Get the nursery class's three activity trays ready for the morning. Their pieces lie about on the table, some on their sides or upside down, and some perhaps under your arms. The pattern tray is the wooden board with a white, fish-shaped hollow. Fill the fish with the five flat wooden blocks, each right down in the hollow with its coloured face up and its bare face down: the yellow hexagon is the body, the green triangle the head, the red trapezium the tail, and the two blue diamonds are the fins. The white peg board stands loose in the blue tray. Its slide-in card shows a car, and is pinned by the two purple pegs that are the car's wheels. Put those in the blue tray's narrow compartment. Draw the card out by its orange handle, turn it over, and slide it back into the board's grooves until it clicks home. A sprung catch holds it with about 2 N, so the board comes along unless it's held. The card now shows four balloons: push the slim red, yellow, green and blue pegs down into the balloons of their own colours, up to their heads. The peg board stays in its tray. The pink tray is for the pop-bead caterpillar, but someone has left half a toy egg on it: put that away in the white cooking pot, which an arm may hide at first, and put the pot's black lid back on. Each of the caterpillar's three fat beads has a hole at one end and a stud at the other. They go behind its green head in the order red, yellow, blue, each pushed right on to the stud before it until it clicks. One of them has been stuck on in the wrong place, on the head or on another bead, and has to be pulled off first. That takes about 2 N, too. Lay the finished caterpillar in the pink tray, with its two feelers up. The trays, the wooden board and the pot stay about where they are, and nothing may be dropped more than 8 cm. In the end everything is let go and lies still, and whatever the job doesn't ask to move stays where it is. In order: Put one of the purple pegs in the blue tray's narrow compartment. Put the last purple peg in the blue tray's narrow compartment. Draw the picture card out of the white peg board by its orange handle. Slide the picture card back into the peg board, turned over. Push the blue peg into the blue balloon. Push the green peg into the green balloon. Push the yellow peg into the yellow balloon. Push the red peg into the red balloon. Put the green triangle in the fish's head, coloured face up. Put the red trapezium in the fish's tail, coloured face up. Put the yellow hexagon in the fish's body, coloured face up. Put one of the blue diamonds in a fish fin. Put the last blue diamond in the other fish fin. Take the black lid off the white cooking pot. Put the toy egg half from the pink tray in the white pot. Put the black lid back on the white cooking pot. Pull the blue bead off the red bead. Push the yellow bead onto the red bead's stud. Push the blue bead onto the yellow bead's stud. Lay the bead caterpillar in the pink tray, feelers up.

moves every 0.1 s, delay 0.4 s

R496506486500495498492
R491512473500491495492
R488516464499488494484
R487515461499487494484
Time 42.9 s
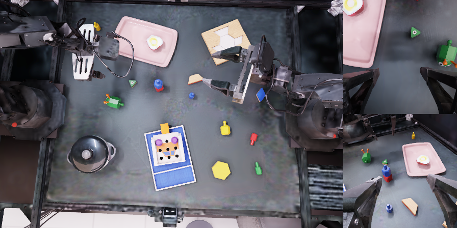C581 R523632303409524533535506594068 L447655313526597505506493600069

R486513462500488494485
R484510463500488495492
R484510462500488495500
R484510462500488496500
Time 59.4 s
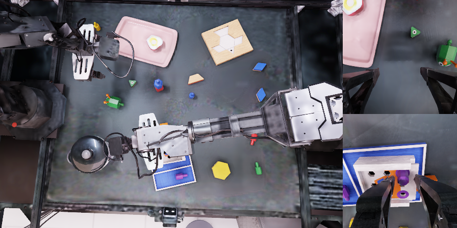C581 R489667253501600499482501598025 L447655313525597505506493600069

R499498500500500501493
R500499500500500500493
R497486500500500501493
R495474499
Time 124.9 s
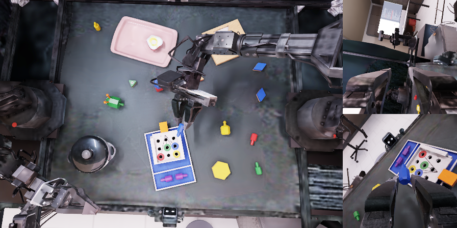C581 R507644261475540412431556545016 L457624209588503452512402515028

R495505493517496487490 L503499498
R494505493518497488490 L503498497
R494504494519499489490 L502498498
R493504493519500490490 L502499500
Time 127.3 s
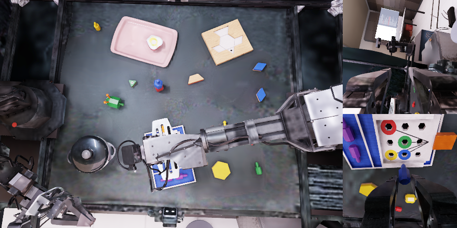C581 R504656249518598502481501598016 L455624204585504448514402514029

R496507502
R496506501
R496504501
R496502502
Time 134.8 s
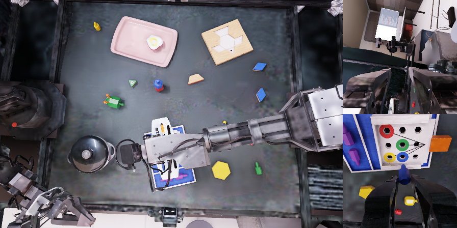C581 R503655249514599503482500598016 L455624204585504448514402514029

R503508501
R503509501
R503510500
R502511501
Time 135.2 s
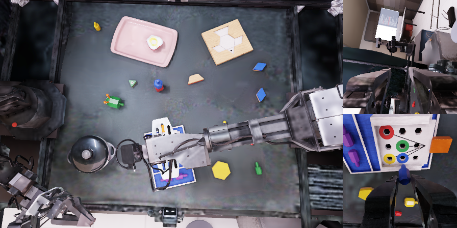C581 R503656249513599503482500598016 L455624204585504448514402514029

R504511501
R503510502
R504508501
R504507500
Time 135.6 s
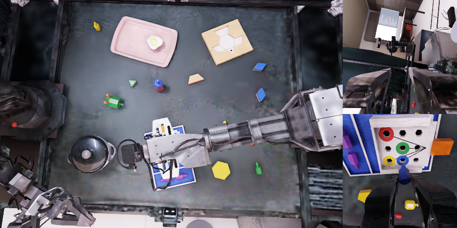C581 R502658249512599502482500598016 L455624204585504448514402514029

R504506501
R504506501
R504506501
R502504500
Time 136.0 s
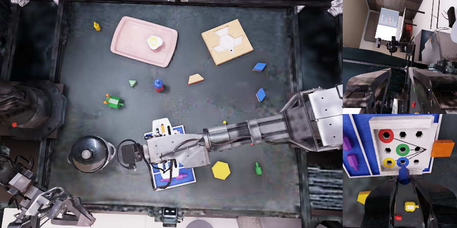C581 R502659249511599502482500598016 L455624204585504448514402514029

hold
hold
hold
hold
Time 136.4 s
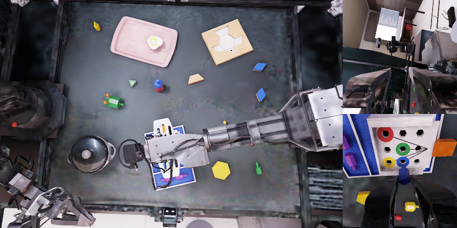C581 R503660249513599503482500598016 L455624204585504448514402514029

R500502499
R501504499500499499490
R502505499
R501506499
R501506499
R500506500
R501505500
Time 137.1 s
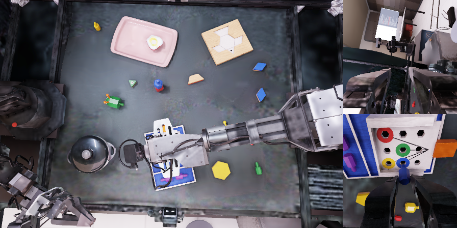C581 R503661249513599503482500598016 L455624204585504448514402514029

R501505500
R500506499
R500508500
R499508499
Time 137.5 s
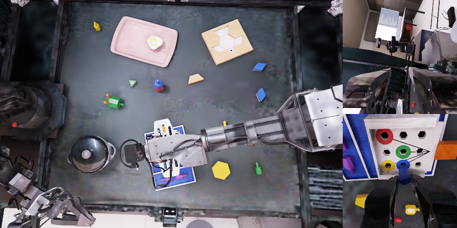C581 R504663249514599503482500598016 L455624204585504448514402514029

R500508499
R500504499
R499502500
hold
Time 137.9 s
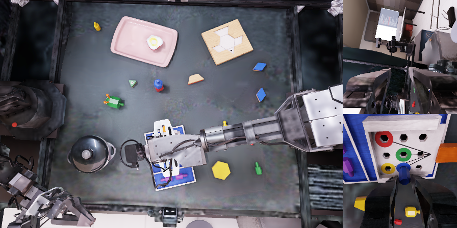C581 R503665249514599503482500598016 L455624204585504448514402514029

hold
hold
hold
hold
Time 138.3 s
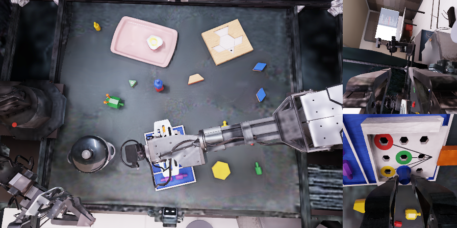C581 R503667249514599503482500598016 L455624204585504448514402514029

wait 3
R500501500500500501514
R500500500500500501509
R500500500500500501505
hold
hold
R500498499
R500498499
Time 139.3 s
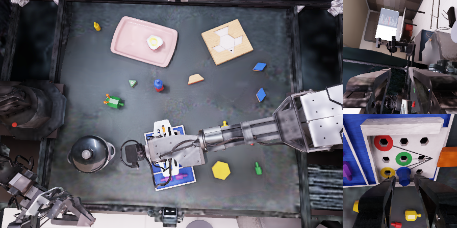C581 R503667249513599503481500598025 L455624204585504448514402514029

R499482499
R498467497500499500500
R509462494501493501517
R520463490502488502517
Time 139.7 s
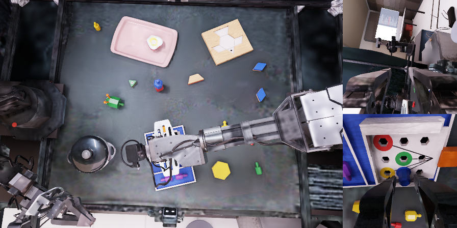C581 R503668249513599503481500598024 L455624204585504448514402514029

R524473487503486502510
R531483485504484500500
R536488486504481499500
R526492490503486500500
